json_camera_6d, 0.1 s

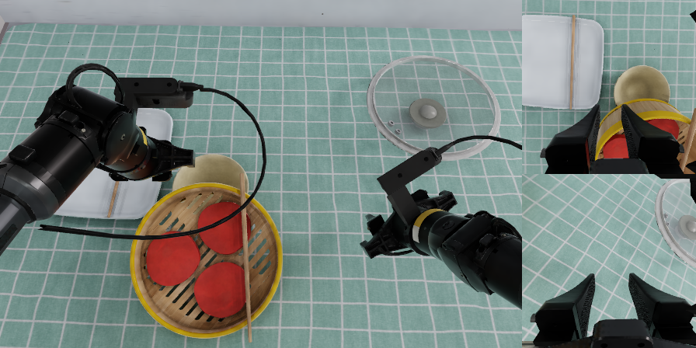R 197 60 657, -14 -12 98, 85 -52 5, 46. L -158 -10 611, 1 16 99, 100 1 -1, 28. Camera 683, 0 -48 -88
{"right": {"position": [0.197, 0.060, 0.657], "rotation": [-0.509, -0.843, -0.176, 0.850, -0.524, 0.051], "gripper": 0.046}, "left": {"position": [-0.158, -0.010, 0.611], "rotation": [0.009, -0.987, 0.161, 1.000, 0.008, -0.008], "gripper": 0.028}}

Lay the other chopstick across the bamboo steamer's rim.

{"right": {"position": [0.197, 0.060, 0.658], "rotation": [-0.508, -0.843, -0.176, 0.851, -0.523, 0.052], "gripper": 0.046}, "left": {"position": [-0.186, -0.026, 0.635], "rotation": [0.020, -0.979, 0.201, 1.000, 0.017, -0.013], "gripper": 0.029}}
